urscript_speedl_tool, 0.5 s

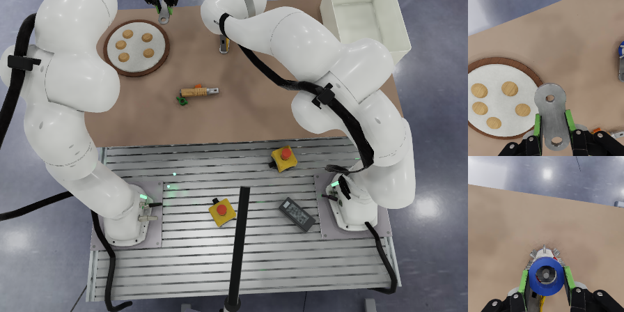R -37 945 822, -10 94 33, 95 0 30, 48. L -243 911 800, 1 100 -1, 99 -1 -11, 35. Camera 1083, -1 96 29, 100 1 0

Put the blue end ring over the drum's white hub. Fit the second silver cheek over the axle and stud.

speedl(in_tool([-0.003, 0.000, 0.002, 0.02, 0.00, -0.01]), a=5) # right
rq_move(234) # right
speedl(in_tool([0.000, 0.000, 0.000, 0.00, 0.00, 0.00]), a=5) # left
rq_move(255) # left
